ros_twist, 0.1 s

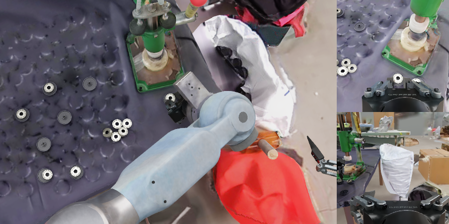R 412 -210 110, 95 14 -29, 15 -99 0, 103. L 592 77 24, 44 20 -87, 42 -91 0, 21. Camera 291 183 1215, 22 -7 -97, -31 -95 0

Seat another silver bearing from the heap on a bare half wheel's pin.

right_twist: {linear: {x: 0.000, y: 0.000, z: 0.000}, angular: {x: 0.00, y: 0.00, z: 0.00}}
right_gripper: {position: 0.103}
left_twist: {linear: {x: 0.000, y: 0.004, z: 0.003}, angular: {x: 0.00, y: 0.00, z: 0.00}}
left_gripper: {position: 0.018}
